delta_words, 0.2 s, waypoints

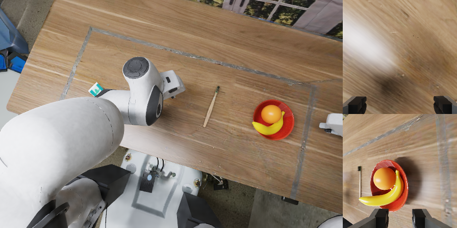R 533 699 70, -50 84 18, 80 53 -29, 26. L -34 767 183, 19 98 -7, 91 -15 38, 77. Camera 865, 0 99 17, 100 0 0

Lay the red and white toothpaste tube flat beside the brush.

R right 1 down 2 away 1 tipaway 0 close 1 L left 87 up 3 near 1 ccw 11 tipleft 5 open 1
